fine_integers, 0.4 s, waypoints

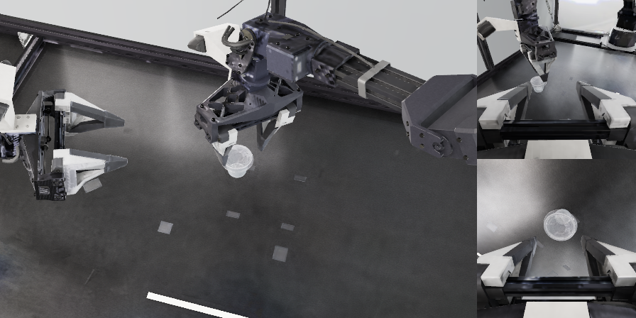R 233 5 59, -16 7 -99, 73 -66 -17, 60. L 131 147 156, 38 -92 -13, -92 -38 2, 60. Camera -406 -168 924, 58 16 -80, 27 -96 0
23321,487,5873,-27441,-12244,1692,6000,13131,14726,15594,16106,-10512,13969,6000

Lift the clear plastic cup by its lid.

24012,862,7349,-27292,-12103,1374,6000,13391,14617,16054,15998,-10456,14128,6000
